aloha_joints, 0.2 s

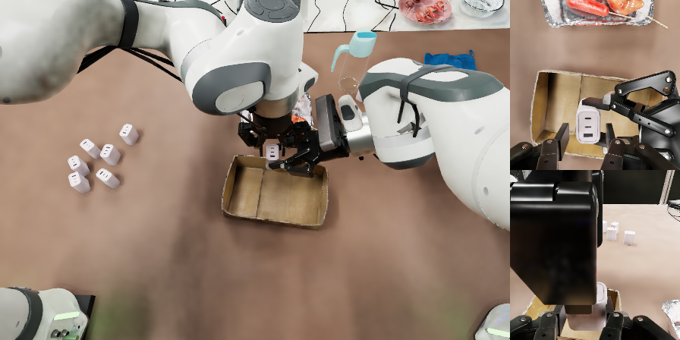R joints 104 35 -63 -133 125 111 -136, 366 0 160, -1 90 -44, 100 1 0, 44. L joints -36 22 -22 -105 10 125 -63, 363 6 195, 0 0 -100, 1 -100 0, 45. Camera 7 0 782, 46 7 -89, 4 -100 -5
[-0.631, 0.388, -0.382, -1.825, 0.181, 2.175, -1.096, 0.51, 1.817, 0.618, -1.092, -2.321, 2.188, 1.945, -2.382, 0.49]

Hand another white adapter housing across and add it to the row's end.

[-0.595, 0.298, -0.382, -1.880, 0.135, 2.143, -1.041, 0.52, 1.818, 0.591, -1.120, -2.362, 2.157, 1.918, -2.405, 0.04]
